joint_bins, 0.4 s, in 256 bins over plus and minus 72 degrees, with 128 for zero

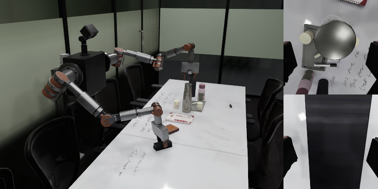R joints -41 86 68 -54 25 88 -18, 593 -128 36, 14 15 -98, 72 -69 0, 72. L joints -161 -59 124 -54 -48 113 60, 638 536 302, -1 1 -100, -98 -21 1, 72. Camera 987 -1615 943, -32 88 -34, 94 34 0

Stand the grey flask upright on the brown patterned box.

131 125 128 113 131 144 133 254 128 128 126 130 130 128 130 255
